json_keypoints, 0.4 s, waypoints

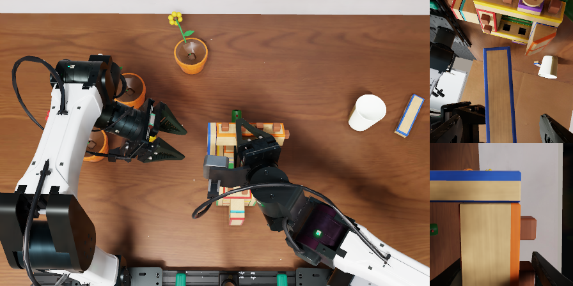R 274 -17 270, 89 34 -29, 32 -3 95, 43. L 266 103 236, -16 -81 -56, 97 -1 -26, 56. Camera 24 31 901, 34 0 -94, 0 -100 0
{"right": {"points": [167.2, -58.1, 304.8, 264.1, -16.1, 239.8, 284.4, -17.8, 299.4]}, "left": {"points": [284.6, 200.8, 302.9, 302.1, 102.6, 226.1, 229.2, 103.4, 245.8]}}

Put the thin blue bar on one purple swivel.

{"right": {"points": [168.2, -63.6, 314.0, 274.1, -24.1, 272.5, 280.1, -25.1, 291.6]}, "left": {"points": [286.9, 195.3, 300.5, 303.5, 95.9, 225.1, 230.8, 96.1, 247.1]}}
